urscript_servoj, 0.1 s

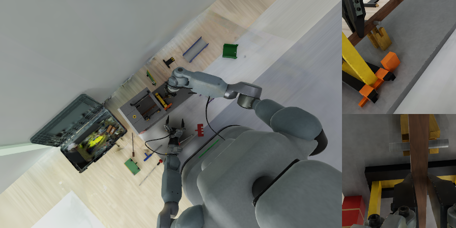R joints -38 75 -9 65 144 24 65, 456 -41 63, 3 34 -94, -100 8 0, 12. L joints 74 -59 18 -73 13 -29 -10, 309 9 90, 65 -71 -28, -75 -54 -38, 101. Camera 294 68 1283, 4 -4 -100, -68 -74 0
servoj([-0.6621, 1.3137, -0.1518, 1.1407, 2.5195, 0.4190, 1.1417]) # right
rq_move(225) # right
servoj([1.2920, -1.0314, 0.3060, -1.2826, 0.2329, -0.5033, -0.1736]) # left
rq_move(0) # left

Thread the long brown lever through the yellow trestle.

servoj([-0.6570, 1.3269, -0.1565, 1.1313, 2.5192, 0.4235, 1.1389]) # right
rq_move(255) # right
